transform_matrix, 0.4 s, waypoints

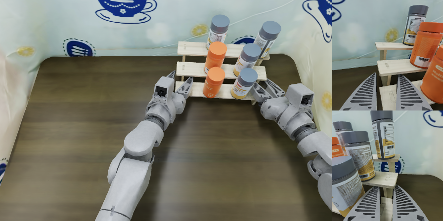R 637 -218 55, 91 23 -33, 21 -97 -11, 34. L 655 34 54, 87 -35 -34, -34 -94 9, 54. Camera 227 78 663, 44 2 -90, 0 -100 -2
right matrix: 0.347 0.209 0.914 0.637 -0.027 -0.972 0.233 -0.218 0.937 -0.106 -0.332 0.055; gripper: 0.034
left matrix: 0.355 -0.341 0.871 0.655 -0.036 -0.936 -0.351 0.034 0.934 0.094 -0.344 0.054; gripper: 0.054

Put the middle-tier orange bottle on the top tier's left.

right matrix: 0.272 0.211 0.939 0.580 -0.020 -0.974 0.224 -0.234 0.962 -0.080 -0.261 0.071; gripper: 0.035
left matrix: 0.279 -0.345 0.896 0.601 -0.034 -0.936 -0.350 0.055 0.960 0.067 -0.273 0.075; gripper: 0.056
